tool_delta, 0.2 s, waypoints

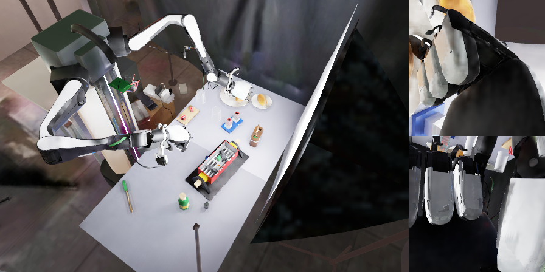R -134 1009 627, -21 91 36, -88 -2 -47, 20, tips 33 93 71, 35 46 76, 22 74 4, 40 70 -7, 51 71 -24. L 210 1126 1043, 0 100 0, 91 0 -42, 43, tips 34 -103 84, 36 -33 86, 20 -70 21, 33 -71 6, 48 -69 -7. Camera 1161, 0 83 56, 100 0 0

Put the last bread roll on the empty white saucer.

R500500500500500500507t500500500i500501500 L501500487500500500457
